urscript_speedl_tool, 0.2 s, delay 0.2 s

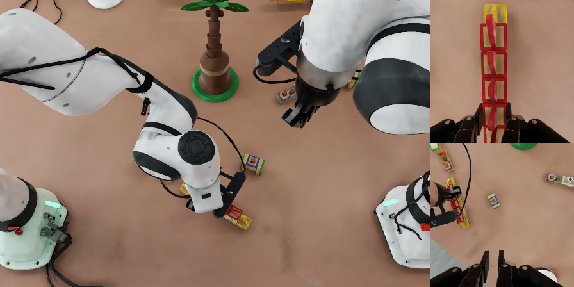R 161 646 331, 1 100 0, 72 -1 70, 17. L -46 982 270, 0 100 0, -52 0 -86, 31. Camera 1048, -2 92 40, 100 2 0

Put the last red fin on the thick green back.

speedl(in_tool([0.000, 0.000, 0.000, 0.00, 0.00, 0.00]), a=5) # right
rq_move(208) # right
speedl(in_tool([0.002, 0.000, 0.000, 0.00, 0.00, 0.00]), a=5) # left
rq_move(255) # left
